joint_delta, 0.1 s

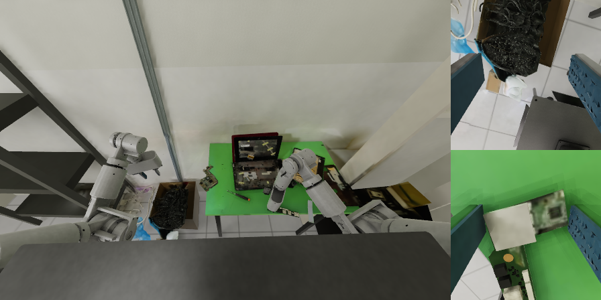R joints -68 84 63 -90 15 108 -34, 364 -229 17, 0 -1 -100, 88 -47 0, 56. L joints -116 -97 105 -88 4 106 -31, 507 386 87, 17 4 -98, 27 -96 1, 58. Torso joints 266. Base. Camera 60 0 772, 66 -1 -75, -3 -100 -1

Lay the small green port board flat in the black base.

R512505520479496540543490 L500500500500500500500501 B500500500
